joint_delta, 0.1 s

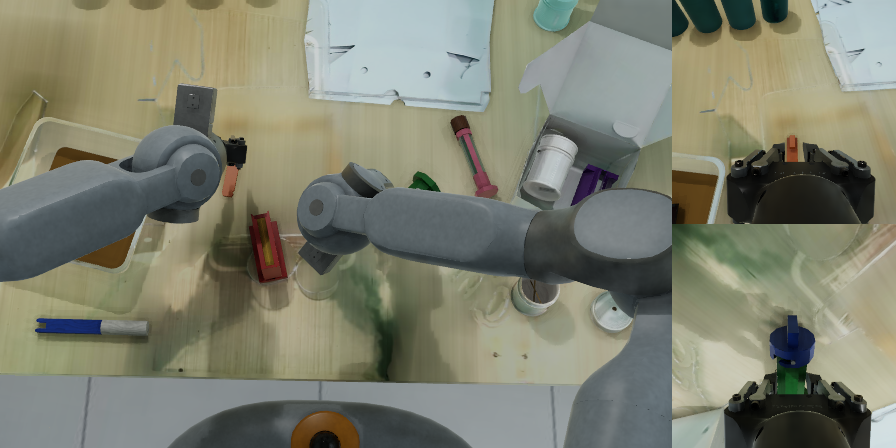R joints 14 74 -87 83 -26 -34 -71, 538 -110 28, 36 -35 -86, 69 73 0, 34. L joints -17 -49 78 -92 -125 20 -46, 604 153 90, 50 -6 -87, -12 -99 0, 22. Camera 91 -19 1251, 32 1 -95, 3 -100 0

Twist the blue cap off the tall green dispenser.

R511484513516513503496466 L489508501485511520519501
